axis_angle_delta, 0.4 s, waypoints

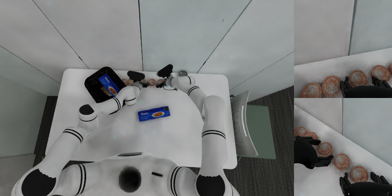R 502 -140 28, 36 28 -89, 61 -79 0, 61. L 500 -4 31, 57 -13 -81, -22 -97 0, 61. Camera 122 -55 958, 28 2 -96, 3 -100 -1

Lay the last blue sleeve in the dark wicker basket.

right position: 0.1 0.1 2.0; rotation: -0.43 -0.31 0.85 1.0; gripper: 6.2
left position: 0.0 1.2 3.3; rotation: -0.39 -0.83 -0.41 0.4; gripper: 6.2
